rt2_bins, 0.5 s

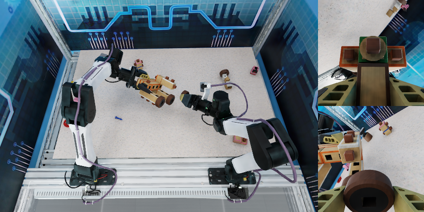R 330 -112 146, 62 76 -22, 42 -55 -73, 51. L 400 65 168, -8 -91 -41, 59 -37 71, 31. Camera -165 -2 933, 49 1 -87, -1 -100 -2

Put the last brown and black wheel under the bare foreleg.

0 131 133 126 128 129 128 152 128 128 128 128 128 128 206
